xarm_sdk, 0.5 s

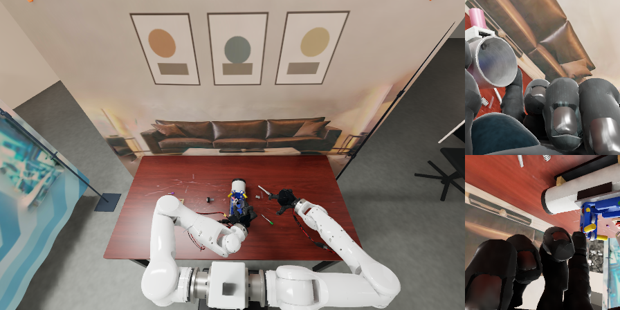R 410 -245 246, -14 40 -91, -94 -34 0, 72, tips -76 -109 163, -51 -198 171, -30 -151 102, -14 -149 95, -2 -130 70. L 392 -38 302, 86 45 -24, 45 -89 -5, 42, tips -33 126 204, -16 173 194, -1 133 118, 2 131 100, 14 126 83. Camera -71 -30 1282, 63 4 -77, 4 -100 -2
right.set_servo_cartesian([410.0, -245.3, 246.0, -179.8, 24.8, -70.1])
right.set_gripper_position(639)
right.move_thumb(-76.3, -109.2, 163.4)
right.move_index(-50.7, -198.3, 171.3)
right.move_middle(-30.2, -150.7, 101.8)
right.move_ring(-13.8, -149.1, 95.1)
right.move_little(-2.5, -130.1, 69.7)
left.set_servo_cartesian([391.6, -38.4, 301.5, -169.3, -75.6, 16.4])
left.set_gripper_position(384)
left.move_thumb(-32.8, 125.8, 204.4)
left.move_index(-15.5, 172.6, 193.7)
left.move_middle(-0.9, 133.1, 117.8)
left.move_ring(2.3, 131.3, 99.7)
left.move_little(14.2, 125.9, 83.2)

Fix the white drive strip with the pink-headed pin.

right.set_servo_cartesian([410.0, -245.2, 246.1, -179.8, 25.0, -70.1])
right.set_gripper_position(658)
right.move_thumb(-75.9, -109.7, 163.6)
right.move_index(-50.1, -197.8, 171.3)
right.move_little(-2.6, -130.1, 69.5)
left.set_servo_cartesian([396.2, -31.6, 325.3, -157.1, -56.0, 1.9])
left.set_gripper_position(260)
left.move_thumb(-33.5, 125.9, 204.4)
left.move_ring(2.2, 131.4, 99.6)
left.move_little(14.3, 125.8, 83.4)
